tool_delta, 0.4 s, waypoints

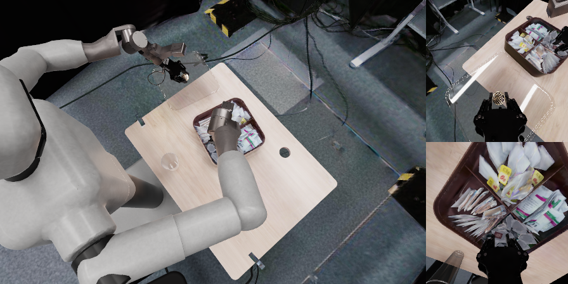R 24 969 276, 0 100 0, 96 0 -29, 28. L -127 917 580, 63 77 -11, -17 0 -98, 33. Camera 1020, 0 96 29, 100 0 0

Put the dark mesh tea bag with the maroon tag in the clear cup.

R497496453500500500472 L500500500500500500467
